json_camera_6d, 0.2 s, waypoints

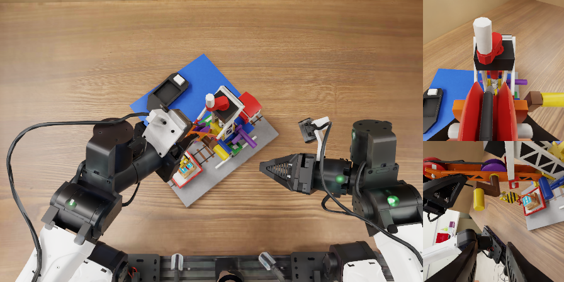R 107 49 664, -89 -10 44, 44 1 90, 26. L -47 -16 671, 64 -43 63, 69 69 -23, 27. Camera 890, -1 -31 -95
{"right": {"position": [0.107, 0.049, 0.664], "rotation": [0.093, -0.995, -0.034, 0.438, 0.010, 0.899], "gripper": 0.026}, "left": {"position": [-0.047, -0.016, 0.671], "rotation": [0.335, -0.586, -0.738, 0.688, 0.688, -0.233], "gripper": 0.027}}

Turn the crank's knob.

{"right": {"position": [0.118, 0.046, 0.645], "rotation": [0.071, -0.990, -0.122, 0.415, -0.083, 0.906], "gripper": 0.026}, "left": {"position": [-0.047, -0.016, 0.671], "rotation": [0.335, -0.585, -0.738, 0.687, 0.688, -0.233], "gripper": 0.022}}
